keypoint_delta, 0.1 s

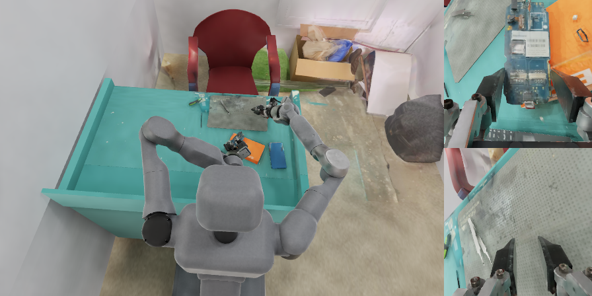R 209 1161 941, -47 67 57, 72 67 -20, 25. L 86 1161 708, 7 63 77, 63 57 -53, 47. Camera 1212, 2 86 51, 100 -2 0

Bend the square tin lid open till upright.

R500500500503503499496497501 L502484519500495502509521485
